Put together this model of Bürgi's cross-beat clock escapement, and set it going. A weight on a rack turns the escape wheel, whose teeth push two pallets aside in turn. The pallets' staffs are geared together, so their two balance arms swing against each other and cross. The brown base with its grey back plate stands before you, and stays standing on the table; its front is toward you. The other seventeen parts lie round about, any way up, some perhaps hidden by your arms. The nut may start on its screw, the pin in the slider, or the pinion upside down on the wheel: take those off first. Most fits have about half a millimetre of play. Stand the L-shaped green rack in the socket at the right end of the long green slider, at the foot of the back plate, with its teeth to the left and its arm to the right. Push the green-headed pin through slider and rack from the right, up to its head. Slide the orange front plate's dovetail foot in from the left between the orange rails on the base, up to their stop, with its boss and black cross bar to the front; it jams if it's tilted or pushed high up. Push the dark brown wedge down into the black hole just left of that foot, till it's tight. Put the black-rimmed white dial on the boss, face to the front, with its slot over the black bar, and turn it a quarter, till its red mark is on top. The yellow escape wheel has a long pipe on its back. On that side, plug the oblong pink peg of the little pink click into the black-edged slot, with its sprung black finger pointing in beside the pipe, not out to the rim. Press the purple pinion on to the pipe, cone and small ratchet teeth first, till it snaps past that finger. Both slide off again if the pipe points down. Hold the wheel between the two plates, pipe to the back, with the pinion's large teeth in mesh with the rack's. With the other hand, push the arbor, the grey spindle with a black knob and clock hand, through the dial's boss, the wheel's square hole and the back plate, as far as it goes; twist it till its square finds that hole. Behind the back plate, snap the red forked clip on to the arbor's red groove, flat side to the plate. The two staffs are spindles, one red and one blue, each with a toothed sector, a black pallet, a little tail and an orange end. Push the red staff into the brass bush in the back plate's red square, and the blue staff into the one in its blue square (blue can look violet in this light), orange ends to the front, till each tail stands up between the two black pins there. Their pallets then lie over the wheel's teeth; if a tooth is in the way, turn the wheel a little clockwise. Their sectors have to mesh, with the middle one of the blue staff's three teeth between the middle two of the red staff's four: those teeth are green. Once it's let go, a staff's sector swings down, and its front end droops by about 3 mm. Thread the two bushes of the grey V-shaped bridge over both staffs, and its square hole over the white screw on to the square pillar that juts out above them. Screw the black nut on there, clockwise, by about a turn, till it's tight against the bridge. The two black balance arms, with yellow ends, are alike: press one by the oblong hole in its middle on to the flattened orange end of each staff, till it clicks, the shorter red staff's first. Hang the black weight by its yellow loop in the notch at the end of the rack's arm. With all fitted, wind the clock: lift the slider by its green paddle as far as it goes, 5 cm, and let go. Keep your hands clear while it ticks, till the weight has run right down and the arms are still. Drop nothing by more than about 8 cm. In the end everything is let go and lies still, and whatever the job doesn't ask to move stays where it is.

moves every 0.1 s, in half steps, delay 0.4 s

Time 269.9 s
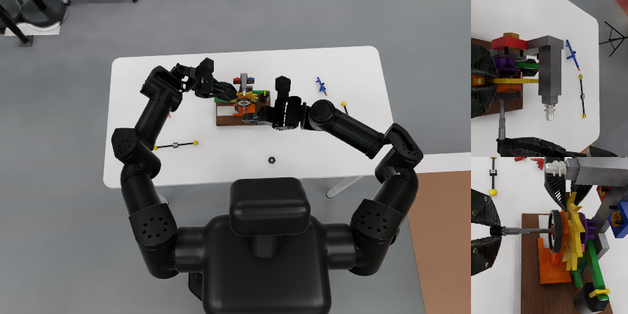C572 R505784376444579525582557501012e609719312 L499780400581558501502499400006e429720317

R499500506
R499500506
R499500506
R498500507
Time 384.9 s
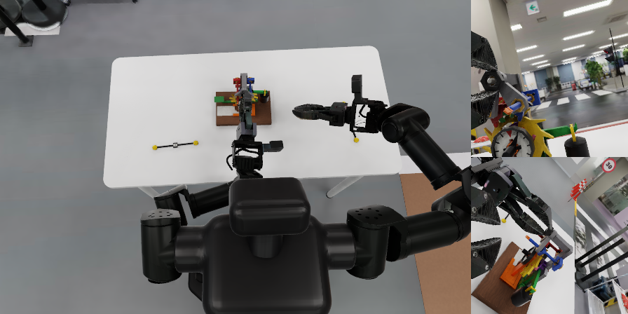C572 R546752371410536526543559568017e638705281 L504760392497501600462593498025e444754285

L501500504497502584490e456468525
L501500504499502582490
L501500504498502585490
L500502503497502584490
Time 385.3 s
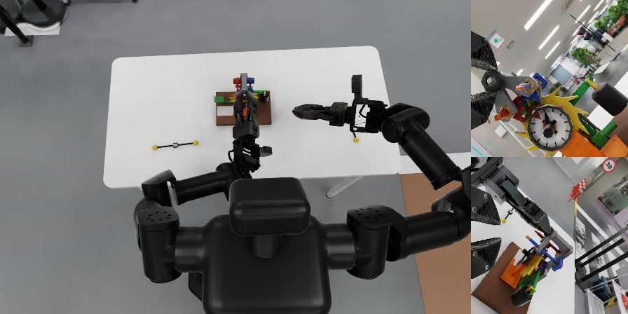C572 R546752371410536526543559568017e638705281 L504759393497500600414552497025e435747294

L500502503497502584490
L500500503497502584490
L500500503498502568490
L500500503498500550490e509484518
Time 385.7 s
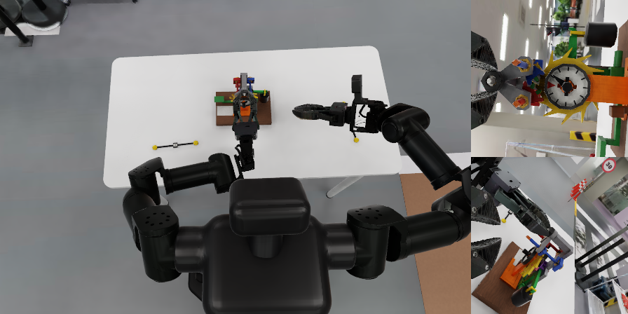C572 R546752371410536526543559568017e638705281 L504759393497500600400492497025e428739301

L500500503499500524490e507498505
hold
hold
hold
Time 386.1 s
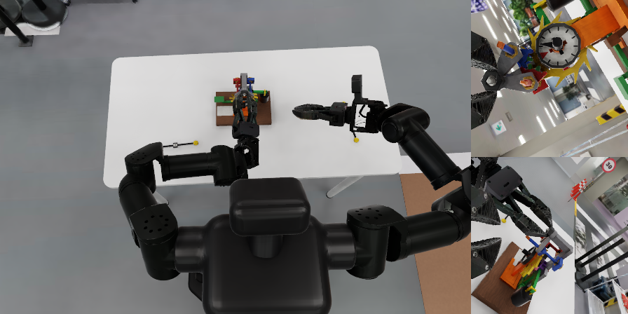C572 R546752371410536526543559568017e638705281 L504759393498500600417444498025e427732308

L498502504
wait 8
L500500503500500500514
L500500503500500500509
L500500503500500500507
hold
L499500493
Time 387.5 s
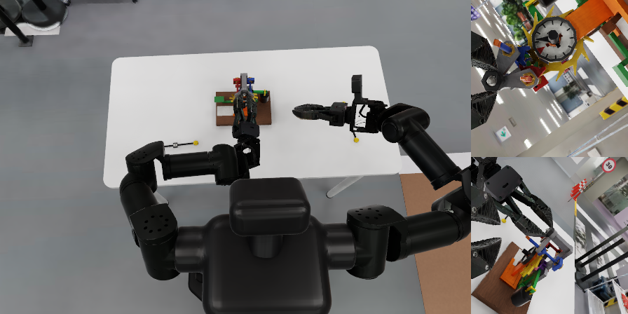C572 R546752371410536526543559568017e638705281 L504760393498501600418442499026e428732308

L500500487
L501502482
L501504482
L500504487
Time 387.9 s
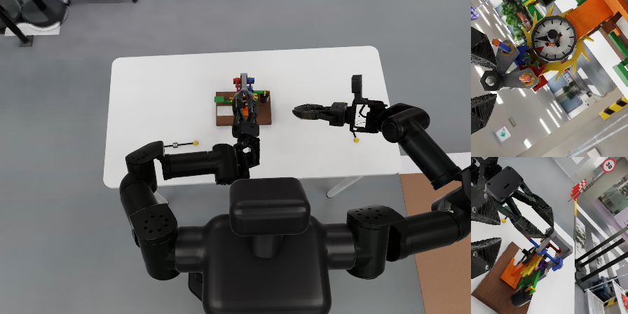C572 R546752371410536526543559568017e638705281 L504759393498501600418442499033e428732308

L499504493500500480500
L499504496500500462500
L496508498501500436500
L496506498500498413500e500556439
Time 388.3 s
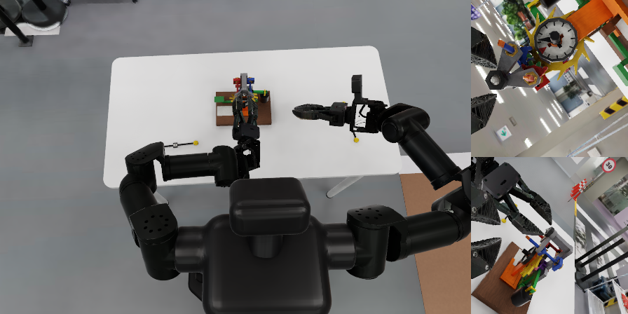C572 R546752371410536526543559568017e638705281 L505759391498500600418443498033e427733307

L492512496499498409500e514562433
L492514496499498409500
L493512498499496409500
L495514497499496409500
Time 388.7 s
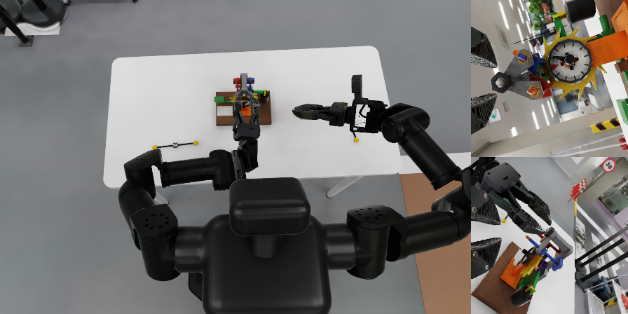C572 R546752371410536526543559568017e638705281 L505758391499500600401486499033e427739300

L495512497499498409500
L493514498499498409500
L493510498499498409500e559534449
L496510495499498409500e553528451
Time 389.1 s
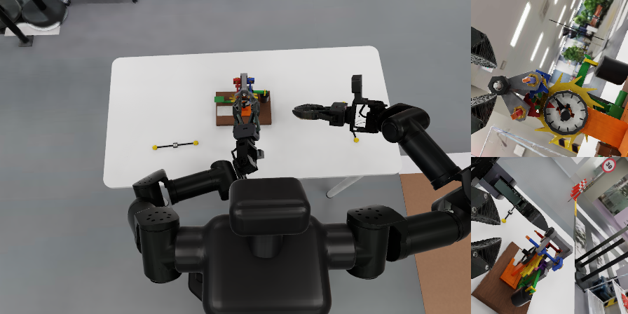C572 R546752371410536526543559568017e638705281 L505758391499499600415553499033e434750289

L495506494497496428500
L498502494499498447500
L500500503501500472500
L499502508498500494500
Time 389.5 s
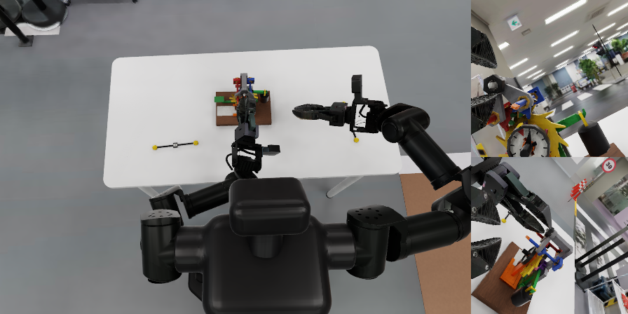C572 R546752371410536526543559568017e638705281 L505759391498500600469595500033e445756281

L500500510
L499500511
L500502510
L501500507
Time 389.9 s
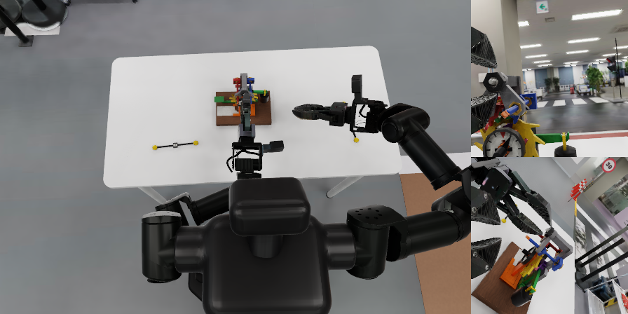C572 R546752371410536526543559568017e638705281 L505759392498500600491600499033e449758277

hold
hold
hold
L502502499500500490466
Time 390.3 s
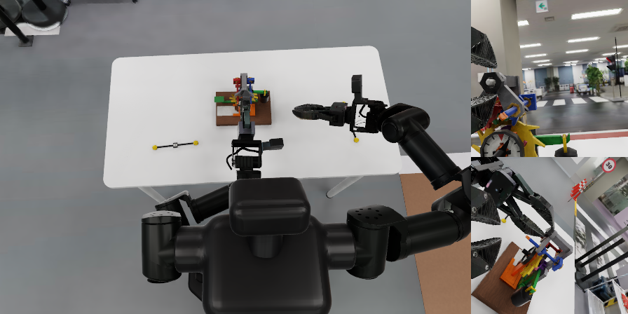C572 R546752371410536526543559568017e638705281 L504759393498501600491600499033e449758278

L500502500502500480466
L500500497502500486475
L500500497500500497475
L502500499500500500475
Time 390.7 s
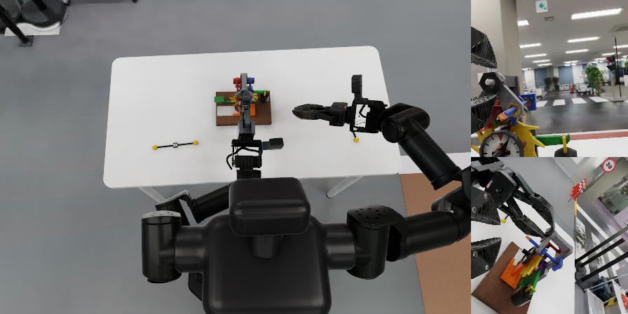C572 R546752371410536526543559568017e638705281 L504760394498501600493600499025e449758277

hold
hold
hold
hold
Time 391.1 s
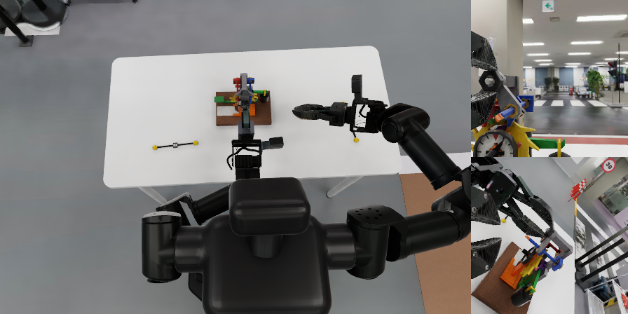C572 R546752371410536526543559568017e638705281 L504760394498500600499600500026e449758277

hold
L500500500498500517490
L500500500499500534490
L502500499502502557490
L500500500500502574490
L500500500500502581490
L501500502500502581490
L501500502499502580490
L501500502499500580490
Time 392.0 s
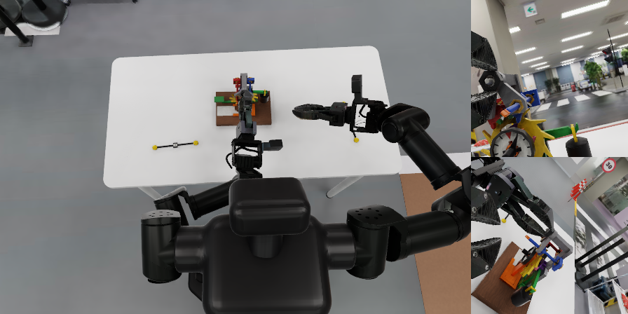C572 R546752371410536526543559568017e638705281 L504760394498501600461592498026e445755283

L501498502500500561490
L501500502499502544490
L500500500500502523490
L500500500501502507490
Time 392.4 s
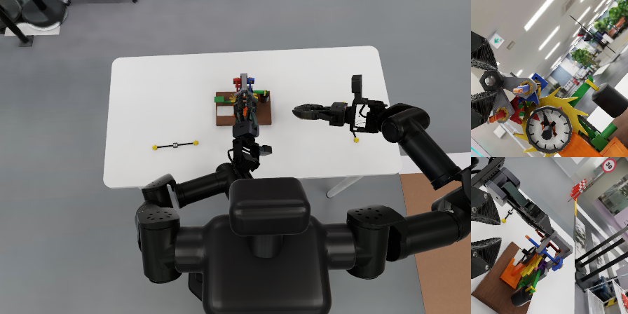C572 R546752371410536526543559568017e638705281 L504760394497500600416554498025e436750290

hold
hold
hold
hold
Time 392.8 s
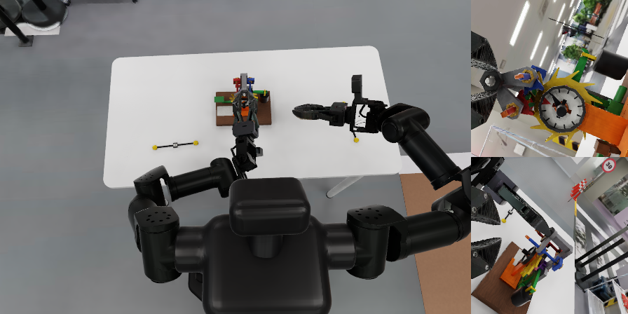C572 R546752371410536526543559568017e638705281 L504760394498500600407537498025e431746294

L501500502498500517490
L500500503499500534490
L501500502499500557490
L500500503498500575490
L501498502499502580490
L501496502499502580473
L501496502500502561472
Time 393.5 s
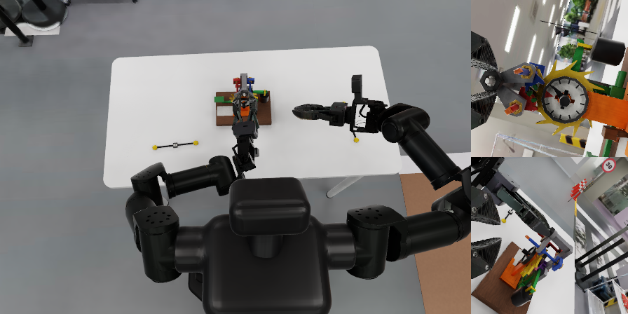C572 R546752371410536526543559568017e638705281 L504760394498500600401512498026e429742298

L501494502501502543472e504484518
L501494502500500523472e504496505
L503494500
L504494502
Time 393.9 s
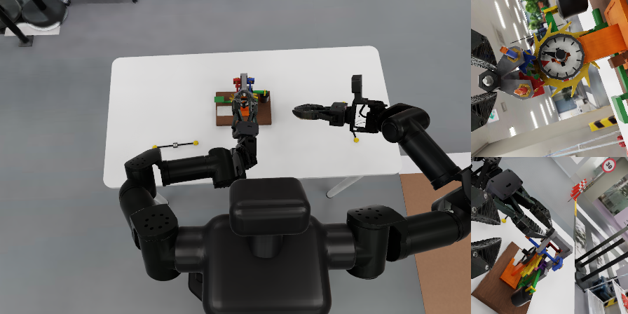C572 R546752371410536526543559568017e638705281 L504760394498500600409458499028e427735304

L504494502
L504494502
L504494502
L504494502
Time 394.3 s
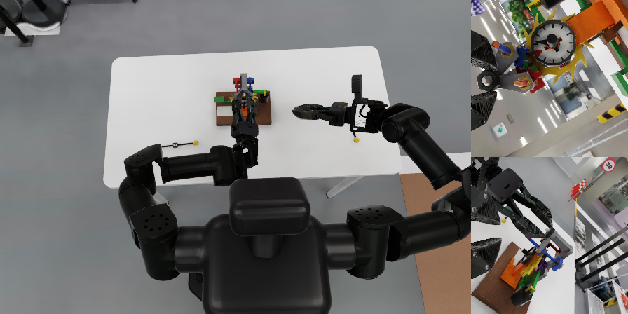C572 R546752371410536526543559568017e638705281 L504760394498501600414449499027e427734306

L504494502
L504494502
L504494502
L504494502
L504494502
L504494502
L501496502502500499514
L501498502500500500508
L501498502500500500505
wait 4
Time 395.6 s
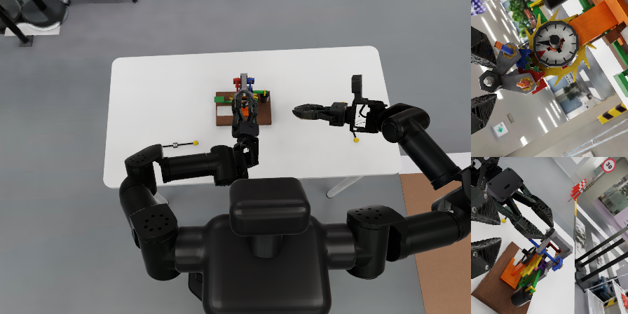C572 R546752371410536526543559568017e638705281 L504760394498500600414449499034e427734306

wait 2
L497502474
L499502450
L498504436496502498500
L492504435492502496500
L468502456481498489500
L450502476470498485500e444490468
L439492490472496481500e439482464
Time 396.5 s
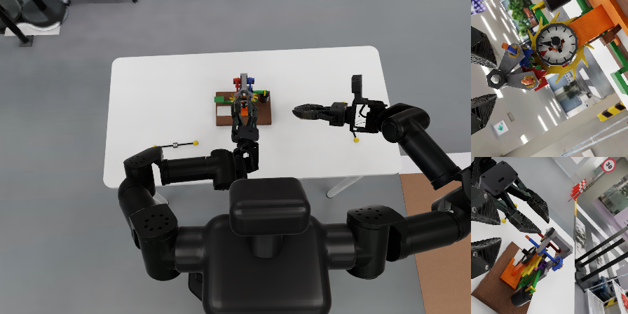C572 R546752371410536526543559568017e638705281 L503759386498501600414449499034e424734304

L440494489474494477500
L453496492480494480500
L464496493485496484500
L463502491485494481500
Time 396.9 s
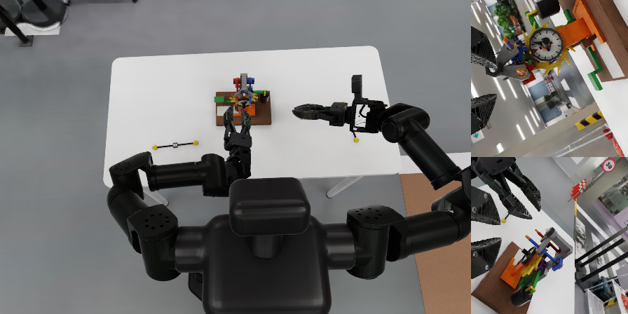C572 R546752371410536526543559568017e638705281 L494760380497519598409458506034e415732299

L454504490483492478500
L449506490480490475500
L446504489481488472500
L447508488485484471500
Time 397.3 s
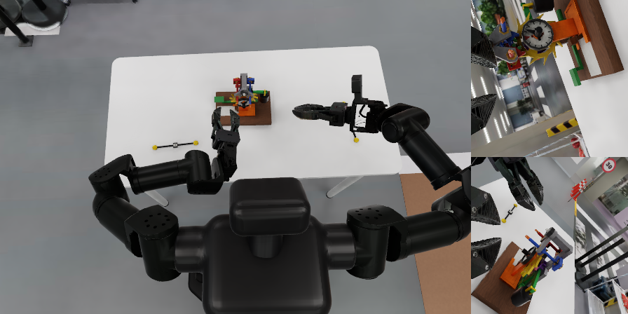C572 R546752371410536526543559568017e638705281 L485761378497533594404472507034e405727293

L447510488485482471500
L453518486485482471500
L453512489488480471500
L456520486486478473500
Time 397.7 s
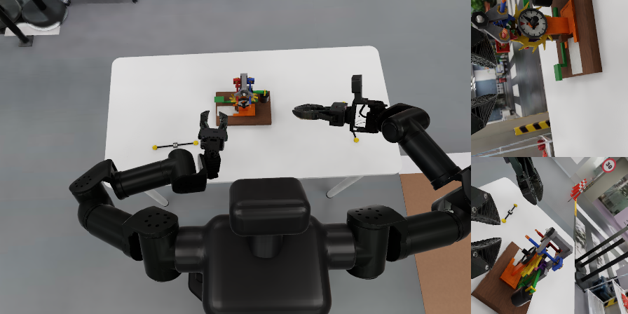C572 R546752371410536526543559568017e638705281 L476762376497545589400490502034e398722287

L457518488487476474500
L462520487489476476500
L462520487489476476500
L464522487487474477500
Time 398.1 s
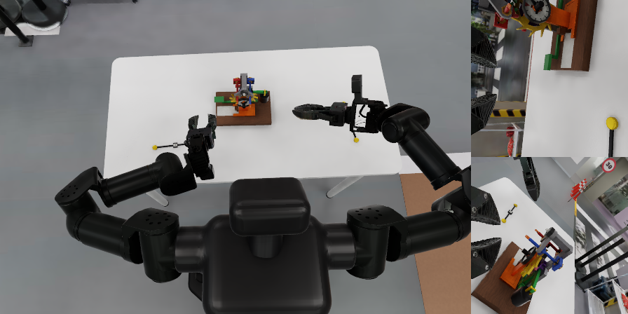C572 R546752371410536526543559568017e638705281 L465765374495556582402514485034e392718280

L466520489487474477500e499510483
L469522489488472479500e502512486
L467524490487470480500
L470526488485472481500
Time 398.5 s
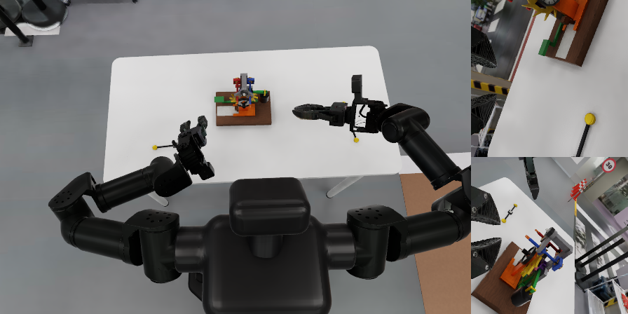C572 R546752371410536526543559568017e638705281 L457769371492565576411529466034e390717276

L470524491485472481500
L474526490485470481500
L473524491486470483500
L476526489484472482500
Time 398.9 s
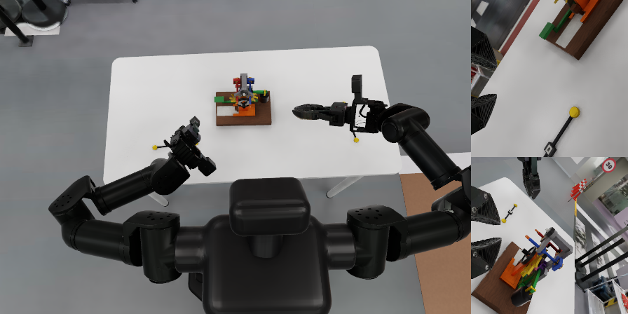C572 R546752371410536526543559568017e638705281 L450774369488573567425537445034e391719275

L474526490482470484500
L477526493483470485500
L478526492483472485500
L478526492482472484500
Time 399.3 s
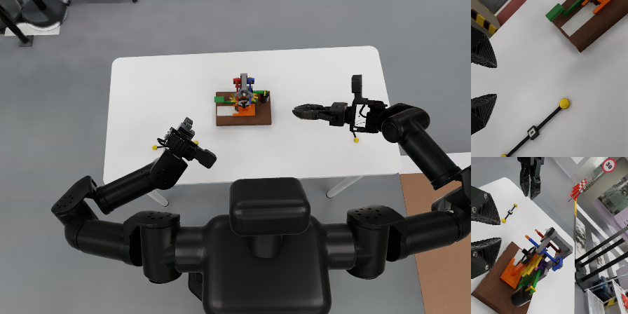C572 R546752371410536526543559568017e638705281 L445779366486582555444539427034e392721275

L478526492482470484500
L479526493480470485500
L481526492479472486500
L481522495479472486500
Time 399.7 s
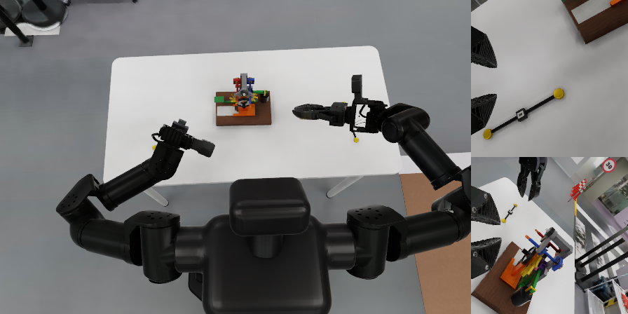C572 R546752371410536526543559568017e638705281 L441784364486591540465533412034e394724277

L482524494479472486500
L481524495479474486500
L482524494478474485500
L485520497480476488500
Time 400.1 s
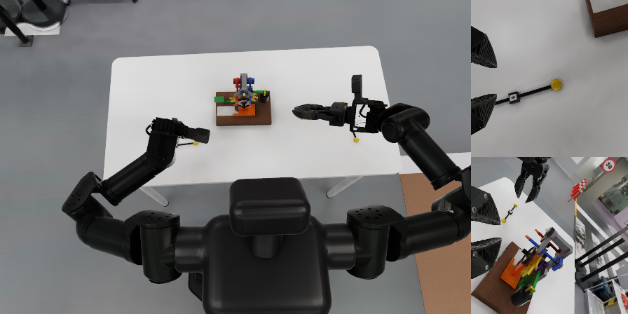C572 R546752371410536526543559568017e638705281 L437790362490597522487521403034e397726280

L488518497484480490500e503490520
L492510499491488495500e497486512
L490502503
hold
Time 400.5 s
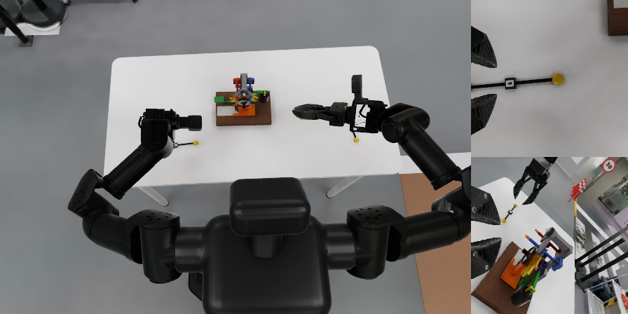C572 R546752371410536526543559568017e638705281 L435795360498600505507505400034e399728283

hold
hold
hold
hold
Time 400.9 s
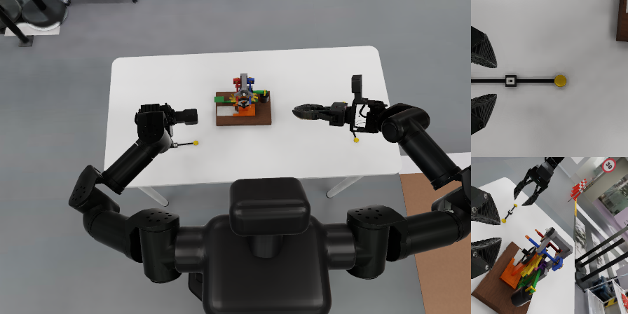C572 R546752371410536526543559568017e638705281 L434796360500600501512501401034e400727285

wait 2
L503522500
L504542502500500497500
L503544498
L500536497
L502528499
L502526496e498496501
L502522496e497494502
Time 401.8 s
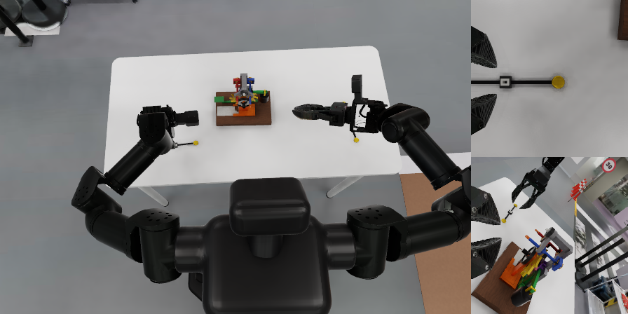C572 R546752371410536526543559568017e638705281 L434802361501600501512501401034e401729285

L496516501
L497510500
L502512499
L502516499
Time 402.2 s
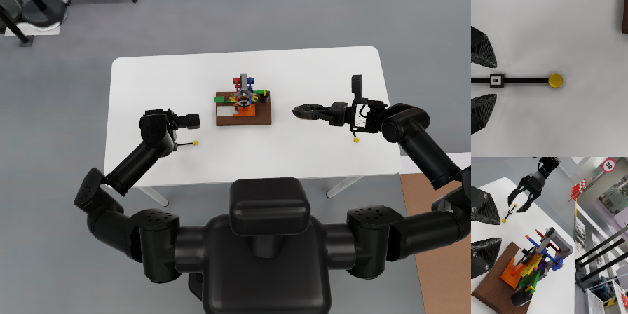C572 R546752371410536526543559568017e638705281 L435807360501600501512501401034e402730285

L502518496
L502510496
L502504496
L502502499
